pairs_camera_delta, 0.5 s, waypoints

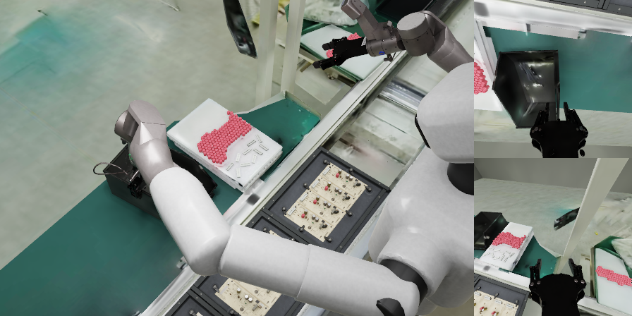R 229 -275 1367, -75 7 66, 41 -73 55, 70. L -227 73 1239, -15 51 85, -51 69 -51, 36. Camera 1165, 0 -59 -81

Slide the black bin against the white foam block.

L: position x=-2 y=+13 z=+16 rotation rx=-0.3 ry=-0.3 rz=+0.0 grip=-1
